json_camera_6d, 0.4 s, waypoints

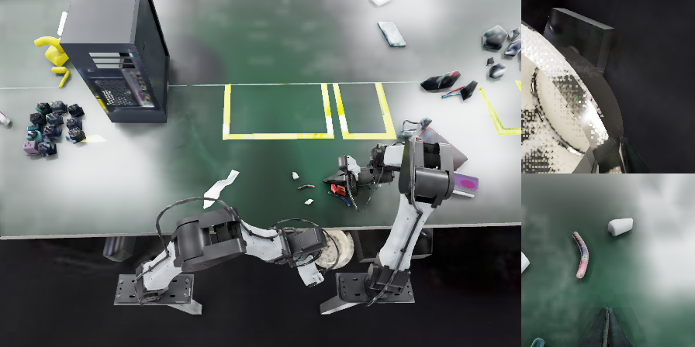R 221 24 1037, -93 13 35, 5 -88 46, 0. L 160 247 995, 49 26 83, -80 52 31, 13. Camera 939, 1 -46 -89
{"right": {"position": [0.221, 0.024, 1.037], "rotation": [-0.366, -0.449, -0.815, 0.049, -0.884, 0.464], "gripper": 0.000}, "left": {"position": [0.160, 0.247, 0.995], "rotation": [0.356, 0.814, -0.459, -0.796, 0.522, 0.307], "gripper": 0.013}}

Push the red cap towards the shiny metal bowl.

{"right": {"position": [0.210, 0.079, 1.014], "rotation": [-0.416, -0.470, -0.778, 0.036, -0.864, 0.502], "gripper": 0.000}, "left": {"position": [0.161, 0.248, 0.994], "rotation": [0.357, 0.814, -0.459, -0.796, 0.522, 0.308], "gripper": 0.000}}
